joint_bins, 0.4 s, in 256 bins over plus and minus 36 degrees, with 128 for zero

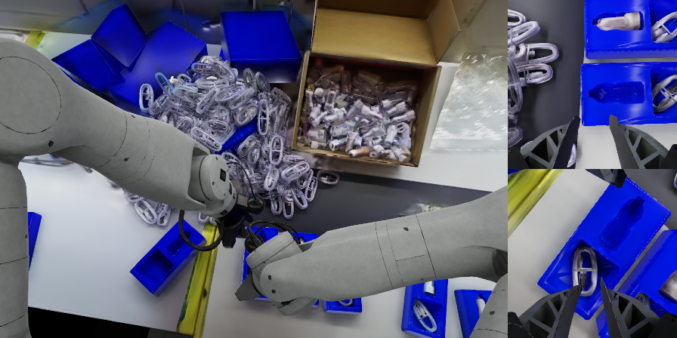R joints -1 -60 -36 -127 133 20 -57, 240 -29 70, 13 11 -99, 65 -76 0, 23. L joints -22 -79 66 -105 -93 6 -9, 344 19 68, 1 -34 -94, -100 -6 1, 35. Camera 113 -25 838, 44 6 -90, 14 -99 0

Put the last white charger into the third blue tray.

162 144 144 151 149 179 153 68 75 165 164 90 155 116 107 254
